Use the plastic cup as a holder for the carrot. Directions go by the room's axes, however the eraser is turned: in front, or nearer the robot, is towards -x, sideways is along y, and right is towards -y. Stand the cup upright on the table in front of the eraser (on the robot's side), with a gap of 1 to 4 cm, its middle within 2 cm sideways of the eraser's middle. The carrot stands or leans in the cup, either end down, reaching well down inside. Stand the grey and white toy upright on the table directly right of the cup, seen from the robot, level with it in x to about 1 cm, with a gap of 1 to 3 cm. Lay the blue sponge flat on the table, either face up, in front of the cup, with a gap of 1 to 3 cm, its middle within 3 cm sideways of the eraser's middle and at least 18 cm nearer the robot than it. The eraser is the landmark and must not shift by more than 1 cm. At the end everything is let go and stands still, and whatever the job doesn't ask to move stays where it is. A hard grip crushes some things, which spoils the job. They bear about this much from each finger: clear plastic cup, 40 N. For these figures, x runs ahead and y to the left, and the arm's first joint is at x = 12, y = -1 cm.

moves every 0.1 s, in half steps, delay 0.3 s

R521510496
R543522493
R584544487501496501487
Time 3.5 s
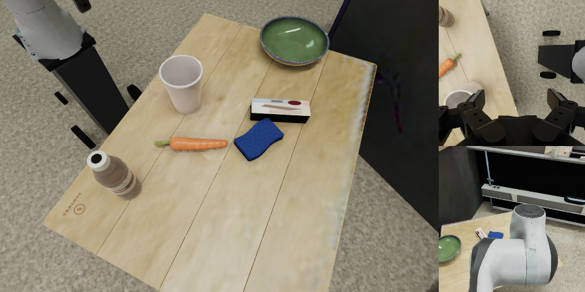C562 R434565356496600505424494565085e349474429

R621566482503494506487
R655586478505490509480
R675598473508488512489
R685606469510486513480
R689610465510488513489
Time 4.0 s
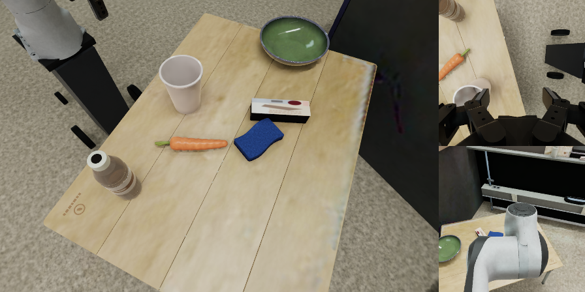C562 R446570354498600502421497561072e358471421

R682604463511490512482
R672600464508492512490
R638580469505496509488
R608564472503498506500
R566540479
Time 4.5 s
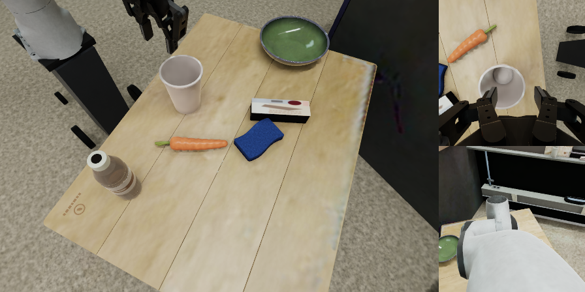C562 R477586350493600505416491554044e386468402

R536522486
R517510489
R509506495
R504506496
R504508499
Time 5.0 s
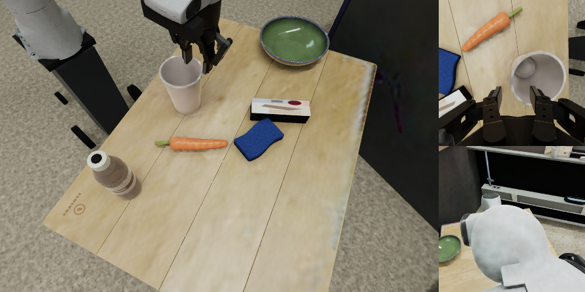C562 R489593347492599507415489552040e402473392

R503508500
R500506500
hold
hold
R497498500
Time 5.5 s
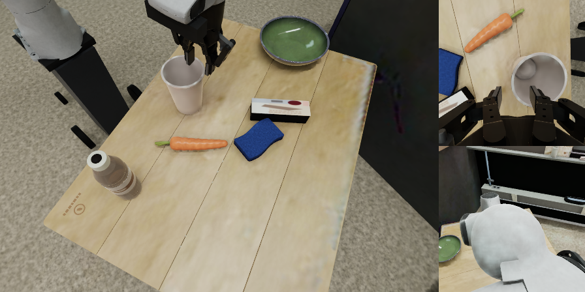C562 R490594346491599506416489553040e403474391

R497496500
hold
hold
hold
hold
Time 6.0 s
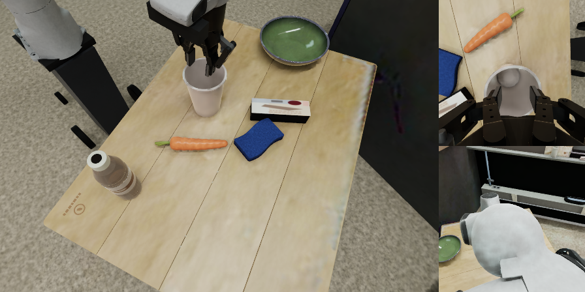C562 R490594346490599506416489553040e404474391

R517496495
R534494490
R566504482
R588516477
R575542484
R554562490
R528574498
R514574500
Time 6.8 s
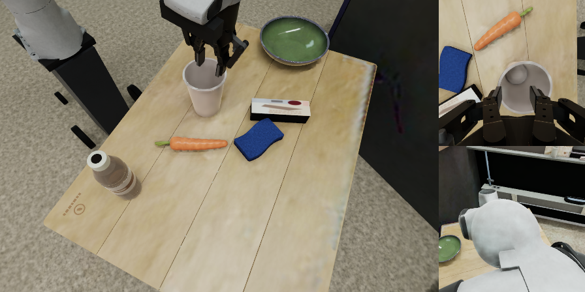C562 R499593344491599506416490553040e408477388

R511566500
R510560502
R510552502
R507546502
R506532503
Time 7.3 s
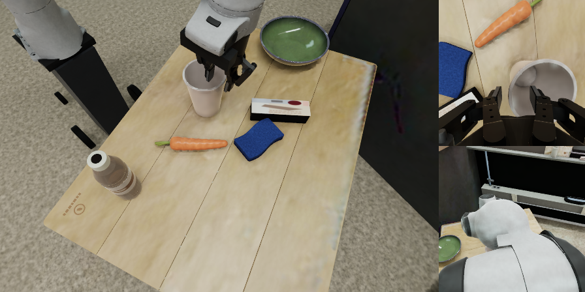C562 R501605344488599507416486553040e415482384

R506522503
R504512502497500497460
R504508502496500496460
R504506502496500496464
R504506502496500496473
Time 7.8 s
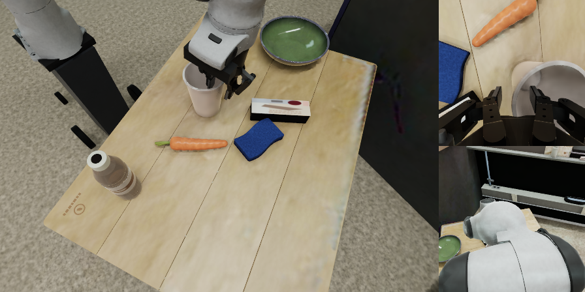C562 R501610344488599508416486553036e417484382

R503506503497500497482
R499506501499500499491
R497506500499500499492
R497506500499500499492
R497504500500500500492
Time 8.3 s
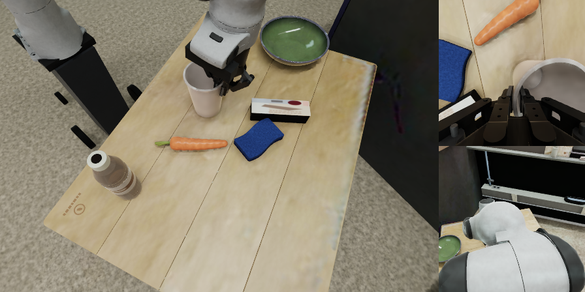C562 R502610344489599506416488553008e417484383

R496504501
R496504501
R496504501
R494504500
R496486501
R496468501
R518448516
R540428534
R576432563
R604442584
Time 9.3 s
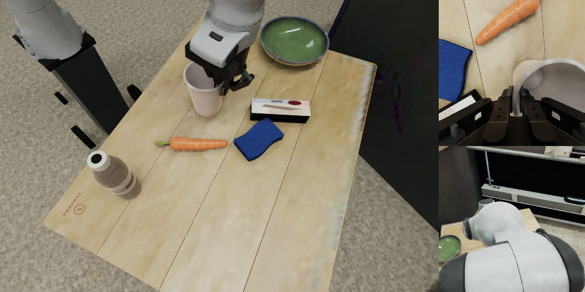C562 R502610344490599506416489553008e418483384

R605472582
R597502571
R565526537505500506492
R538538511505500506492
R521526494504502504492
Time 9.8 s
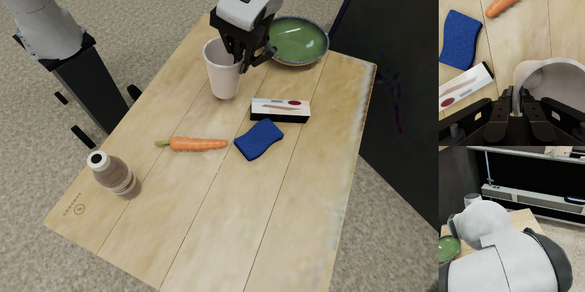C562 R517603358492600504415491553008e420484387

R516508488
R517492489
R519482491
R519480491
R517482492
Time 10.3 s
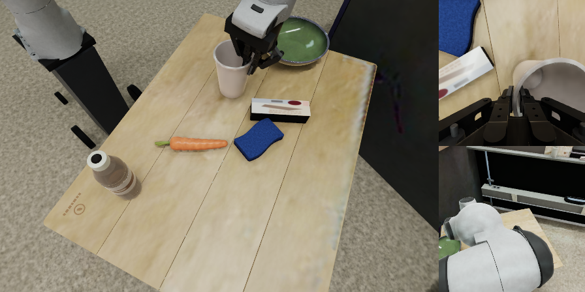C562 R519610360490599506416489553008e425488387

R511486495
R504492499
hold
hold
R500502503
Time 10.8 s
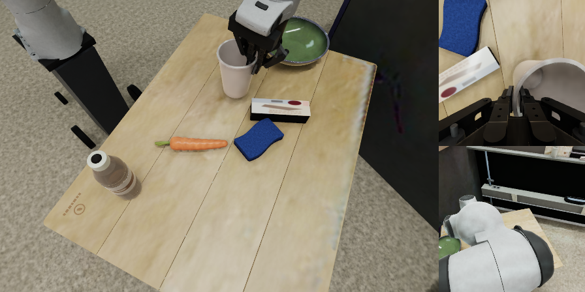C562 R521607359492599505416490553008e426489386

hold
hold
hold
hold
hold
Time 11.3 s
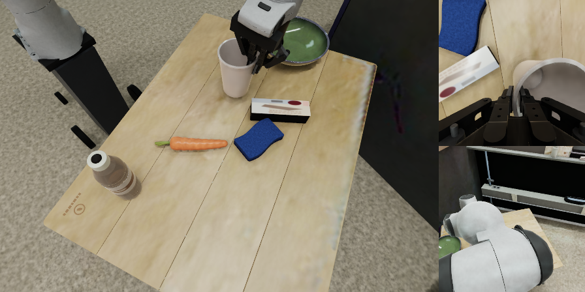C562 R522608359490599506416488553008e426489385

R497508503
R497516506
R497516506
R498514504
R500510503
R501506501
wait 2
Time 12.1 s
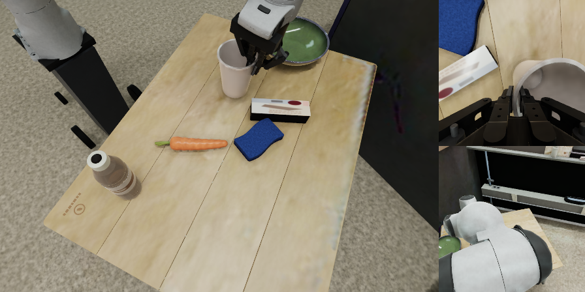C562 R521609359489599507416487553008e427490385

hold
hold
hold
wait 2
R496502501
R496500501
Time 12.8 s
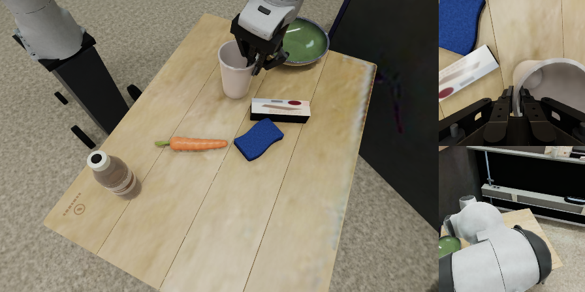C562 R522610359490599506416488553008e427490385

R496498498
R497498500
R497498500
R497498500500500500524
R496498498500500500524
R497498500500500500522
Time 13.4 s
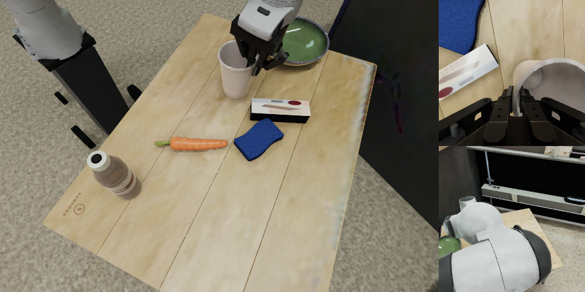C562 R522610360490599506416489553008e427490385

R497496500500500500514
R499496499500500500505
R499496499
R499496499
R499496499
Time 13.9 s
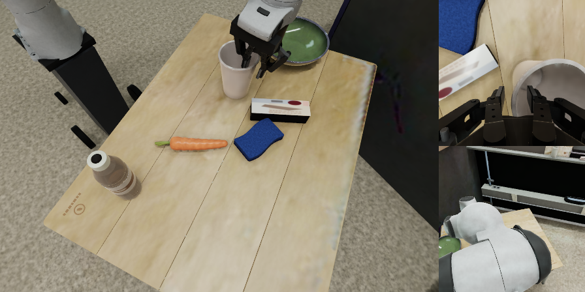C562 R522610360490599506416488553032e427490385

hold
hold
hold
hold
R500478500
R504454499
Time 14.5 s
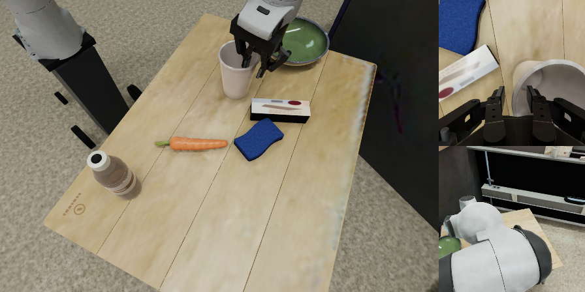C562 R522610359491599506416489553032e426489386

R506416483
R505386470
R472376438500506500509
R438380413500512500509
R397406394500516497510
R369432387502520496505
R353458391502520496507
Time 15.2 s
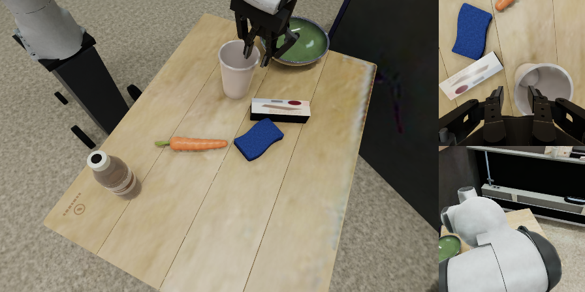C562 R520592352492600503418491556041e419484387

R349474398503518494500
R354486401502516493506
R357494401500516492500
R362500400500516492507
R363504398499516490500
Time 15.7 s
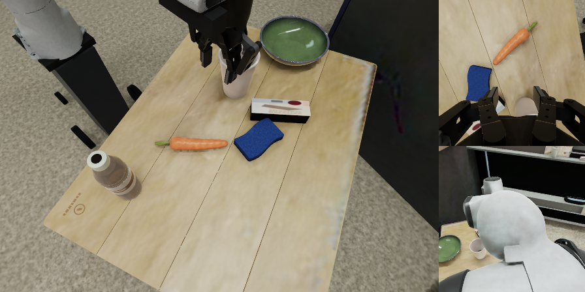C562 R494582328493600502427494568049e405476387

R364506397499514490507
R366506396499514490505
R377504402500510492506
R388504408500506492500
R420502430500502492500
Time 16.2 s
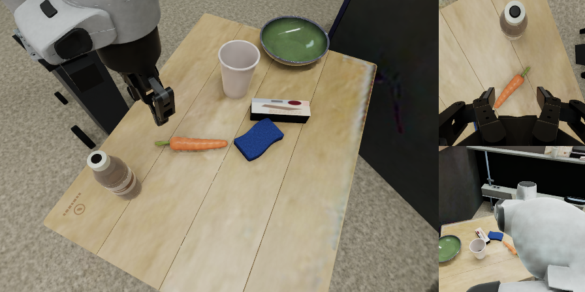C562 R466582306496600500436497577061e395472387

R446502449502498493500
R480502473502496493500
R500502489502496496500
R511502495502496496500
R514502498502496496500
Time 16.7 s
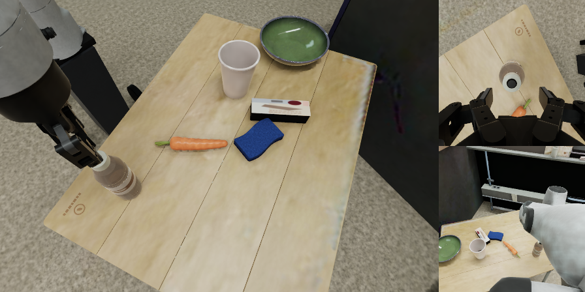C562 R447583292498600500440499580064e391472385

R514502498502496496500
R514502498502496496500
R511502498
R510502496
R506502495
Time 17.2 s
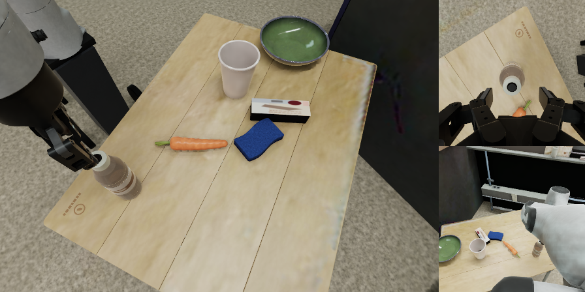C562 R448582292499600500440499580064e390472385

R503502494
R502502493
R500502494
R500502494
R500502494
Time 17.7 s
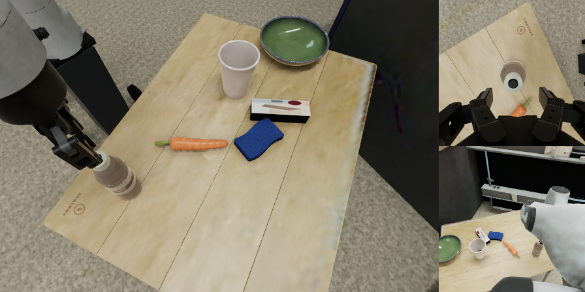C562 R449582292500600500439500579064e391472385

R502500496
hold
hold
hold
hold
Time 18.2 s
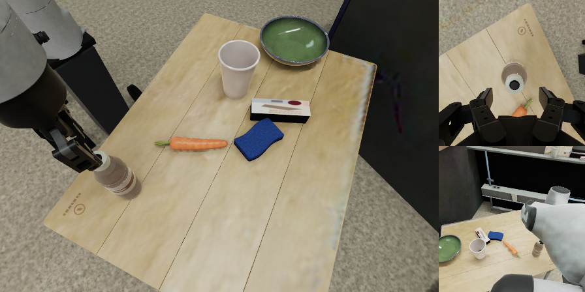C562 R449583291500600500439500579064e391472384

hold
R499520501
R499542501
R499560499
R497572500
R497568503
R496556504
R497534506
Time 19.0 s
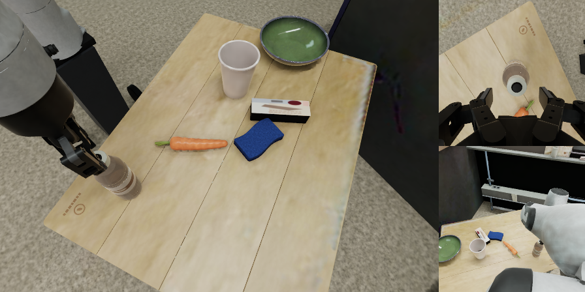C562 R449589290500600500439499579064e393473382

R496516507
R496504507499498499460
R496500507499498499460
R497500508499500499460
R497500508499500499460
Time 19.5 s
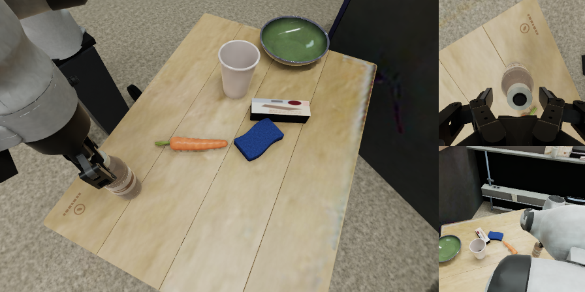C562 R449596290499600501439499579060e396475378

R497500508499500499460
R495498510499500499466
R494498508499500499474
R496496507500500500474
R496496507500500500474
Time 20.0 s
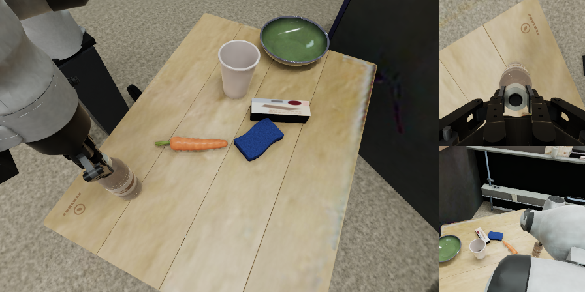C562 R449596290500600500439499579027e396475379

R498498504
hold
hold
hold
R503476497
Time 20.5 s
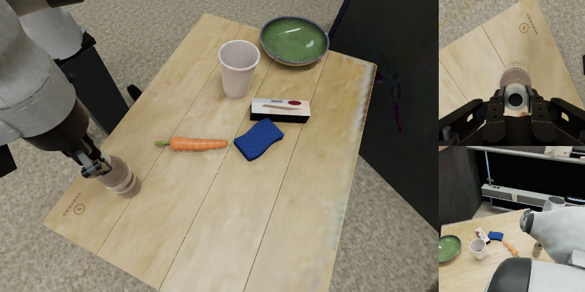C562 R449596291500600500439500579027e395474380

R503454497
R533430524
R561410550
R589410589
R604418616
R608442635500502506490
R603462642501504507490
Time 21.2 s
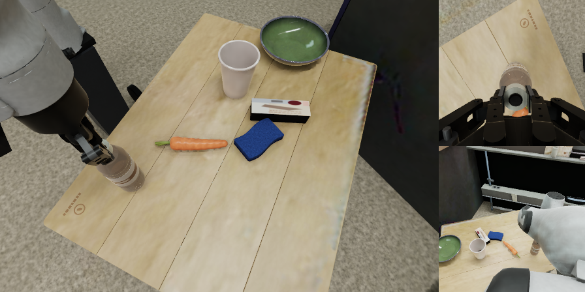C562 R455586296502600500438502578027e392472385

R598488642500504508490
R594504637500506508490
R594522632498506507490
R595534627498506507490
R587548607497504506490
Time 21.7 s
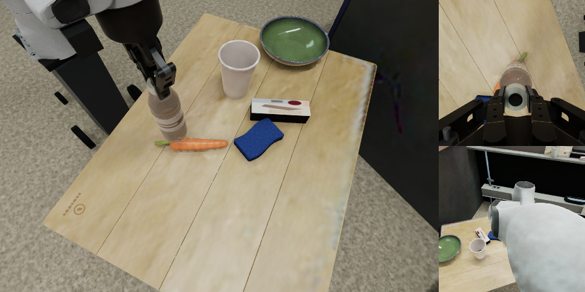C562 R479578324503600501437501577027e392470393

R584562586496504504490
R557570546496506504490
R534572512496506504490
R514552489496506504490
R508532482496506504490
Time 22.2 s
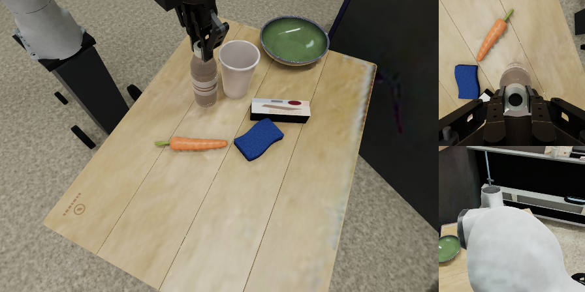C562 R494585348502600502437499577027e397471395

R508516482494504503490
R506506483494504503490
R508504485494504503490
R508504485496504501490
R507504487
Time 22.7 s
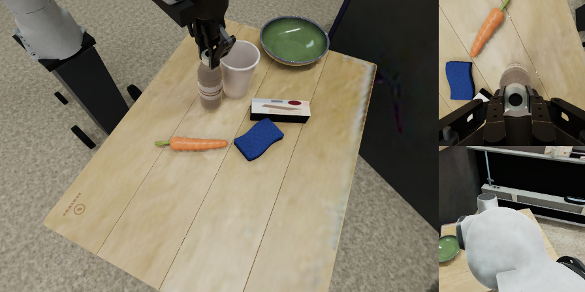C562 R495591348501600502437499578026e401472394

R509504489
R507504493
R507504496
R507502499
R504500502
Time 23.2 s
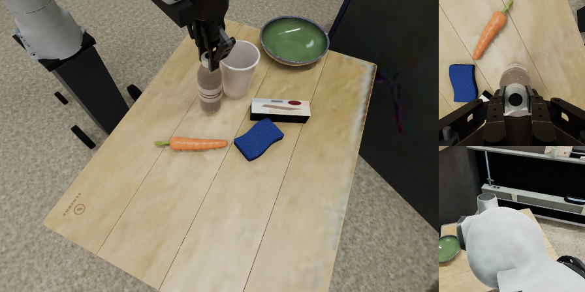C562 R495591346500600500438500579026e401473393

hold
hold
hold
hold
hold
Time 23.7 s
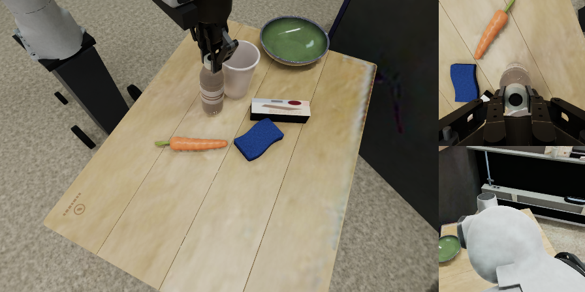C562 R497592346500600500438500579026e402473393

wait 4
R499506499
R500514497
R500520497
R501524499
R503522497
R503516497
R503512497
R503508497
R503506497499500499530
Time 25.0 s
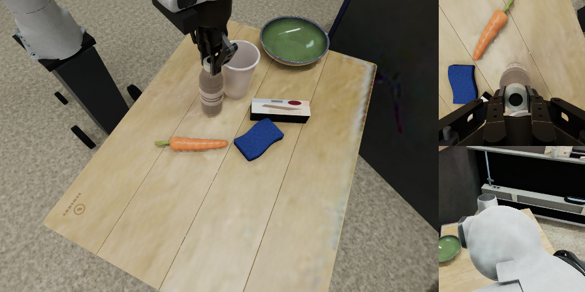C562 R496594346499600501438499579026e403473392

R503506497499500499530
R503506497499500499530
R501506499500500500522
R500506500500500500513
R500504500500500500505
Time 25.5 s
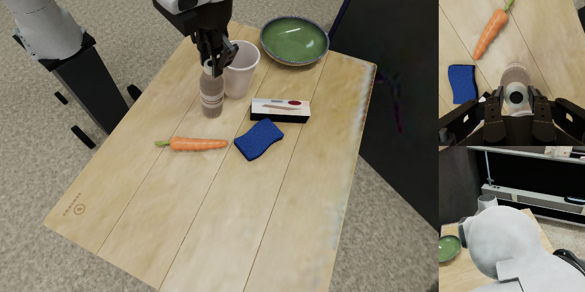C562 R497594346500600500438500579043e403474392

hold
hold
hold
hold
hold
